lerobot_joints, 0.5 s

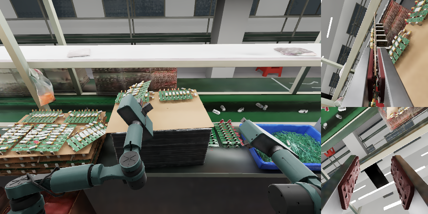R joints 114 -120 69 120 -36 -64 34, 575 -306 358, 99 0 -16, 9 83 54, 29. L joints 20 96 -8 -82 26 86 -21, 675 88 392, 100 3 -1, 1 -45 -89, 2. Base. Camera 157 1 715, 83 1 -56, 0 -100 -1
{"right_j1.pos": 113.9, "right_j2.pos": -119.8, "right_j3.pos": 69.1, "right_j4.pos": 120.4, "right_j5.pos": -36.3, "right_j6.pos": -63.8, "right_j7.pos": 34.4, "right_grip.pos": 34, "left_j1.pos": 19.7, "left_j2.pos": 95.7, "left_j3.pos": -7.8, "left_j4.pos": -82.0, "left_j5.pos": 26.0, "left_j6.pos": 86.3, "left_j7.pos": -20.9, "left_grip.pos": 2, "forward.pos": 0.0, "left.pos": 0.0, "turn_left.pos": 0.0}

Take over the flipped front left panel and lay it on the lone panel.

{"right_j1.pos": 113.9, "right_j2.pos": -119.8, "right_j3.pos": 69.1, "right_j4.pos": 120.4, "right_j5.pos": -36.3, "right_j6.pos": -63.8, "right_j7.pos": 34.4, "right_grip.pos": 33, "left_j1.pos": 28.8, "left_j2.pos": 101.3, "left_j3.pos": -19.9, "left_j4.pos": -78.6, "left_j5.pos": 37.2, "left_j6.pos": 80.1, "left_j7.pos": -65.9, "left_grip.pos": 0, "forward.pos": 0.0, "left.pos": 0.1, "turn_left.pos": 0.0}
